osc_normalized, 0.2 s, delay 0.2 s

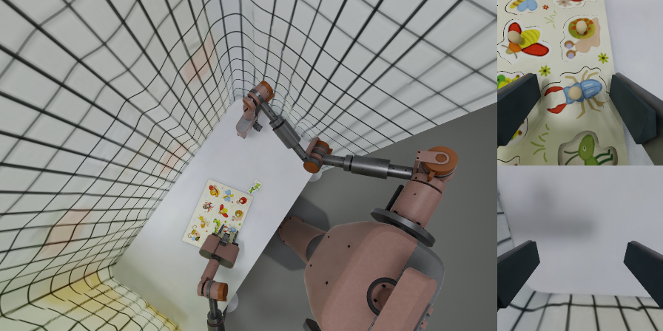R 575 -273 88, 0 -1 -100, -5 100 -1, 78. L 391 155 31, 12 -63 -77, -98 -18 0, 61. Camera 398 -6 1213, 7 -11 -99, -83 -57 0

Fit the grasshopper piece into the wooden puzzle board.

[0.000, 0.000, 0.000, 0.000, 0.000, 0.000, -1.00, 0.019, -0.258, 0.013, 0.110, -0.001, -0.294, -0.99]
